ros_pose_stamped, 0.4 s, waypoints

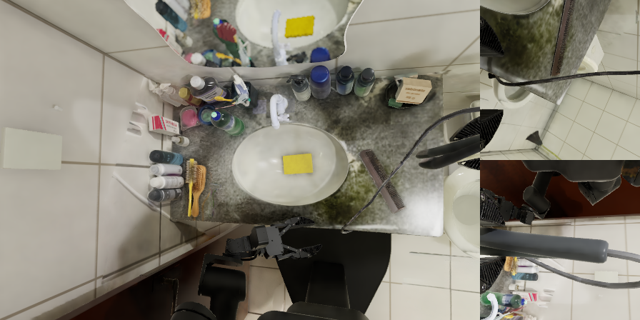R 355 -212 415, -27 95 -18, 96 27 0, 34. L 135 39 84, 16 -89 -43, -89 -32 34, 60. Camera 308 -5 982, 5 29 -95, 2 -96 -29
right_pose: {position: {x: 0.3552, y: -0.2121, z: 0.4152}, orientation: {x: -0.463, y: -0.613, z: -0.386, w: 0.511}}
right_gripper: {position: 0.0338}
left_pose: {position: {x: 0.1353, y: 0.0389, z: 0.0838}, orientation: {x: 0.738, y: -0.411, z: 0.337, w: 0.415}}
left_gripper: {position: 0.0596}

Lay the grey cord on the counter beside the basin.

right_pose: {position: {x: 0.3551, y: -0.2118, z: 0.4151}, orientation: {x: -0.459, y: -0.613, z: -0.386, w: 0.514}}
right_gripper: {position: 0.0000}
left_pose: {position: {x: 0.1356, y: 0.0230, z: 0.0763}, orientation: {x: 0.739, y: -0.409, z: 0.337, w: 0.415}}
left_gripper: {position: 0.0465}
